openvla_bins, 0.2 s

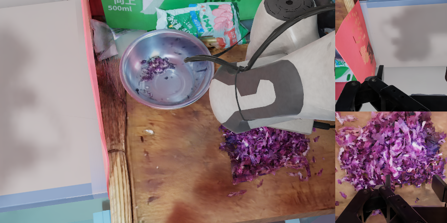R 169 11 1043, 0 47 88, -98 -19 10, 63. L -302 46 616, -2 0 100, -100 8 -2, 87. Camera 969, 0 -47 -88

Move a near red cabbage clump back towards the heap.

124 147 114 128 128 128 180 128 128 128 128 128 128 254
